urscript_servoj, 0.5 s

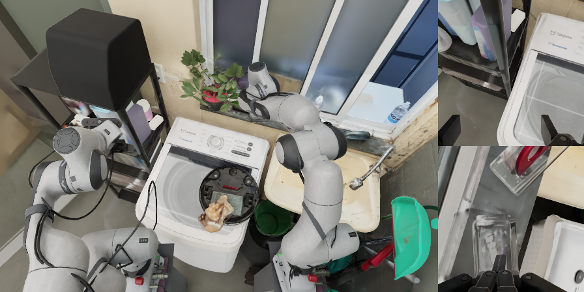R joints 11 35 1 -86 -16 123 112, 717 -241 371, 9 -21 -97, -99 3 -10, 0. L joints 4 -63 6 -161 3 126 7, 350 389 593, 47 1 -88, 0 -100 -1, 88. Camera -171 9 1438, 53 -1 -85, -1 -100 1
servoj([0.1852, 0.6103, 0.0110, -1.5082, -0.2835, 2.1501, 1.9489]) # right
rq_move(254) # right
servoj([0.0740, -1.1034, 0.1058, -2.8148, 0.0438, 2.1993, 0.1174]) # left
rq_move(1) # left

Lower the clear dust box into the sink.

servoj([0.1852, 0.6088, 0.0110, -1.5082, -0.2835, 2.1501, 1.9489]) # right
rq_move(99) # right
